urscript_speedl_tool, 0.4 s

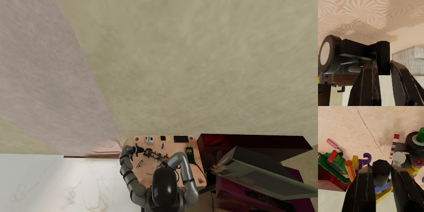R 96 1034 246, 38 88 28, -88 25 41, 18. L -117 1105 412, 67 70 26, -36 1 93, 13. Camera 1145, 2 77 64, 100 -2 0

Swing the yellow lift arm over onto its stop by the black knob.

speedl(in_tool([0.000, 0.002, 0.000, -0.01, 0.01, 0.01]), a=5) # right
rq_move(164) # right
speedl(in_tool([0.002, 0.000, 0.001, 0.00, -0.01, -0.02]), a=5) # left
rq_move(176) # left
